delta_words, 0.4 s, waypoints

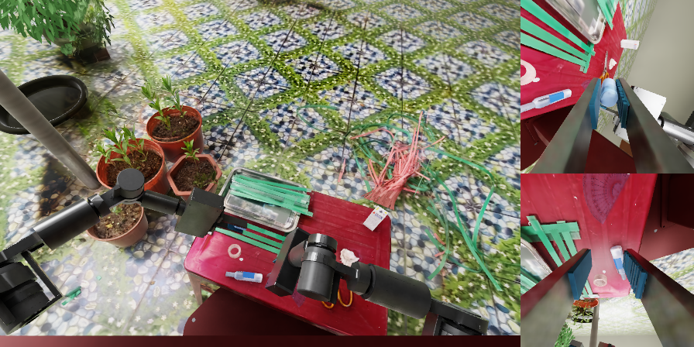R 41 722 194, -24 96 11, -42 0 -91, 37. L -55 655 293, 87 48 -7, 48 -86 17, 17. Base. Camera 815, 0 81 59, 100 0 0

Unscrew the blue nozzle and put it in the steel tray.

R right 0 close 1 L right 0 close 5 B500501477
